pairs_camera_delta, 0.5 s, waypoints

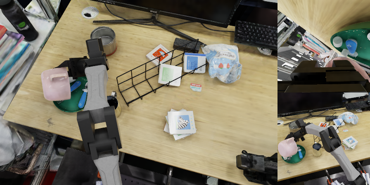R -321 -88 731, -90 4 44, 11 98 15, 10. Camera 753, 0 -41 -91

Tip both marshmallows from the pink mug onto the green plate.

position x=+10 y=+0 z=+2 rotation rx=-7.8 ry=-3.4 rz=+1.5 grip=-10
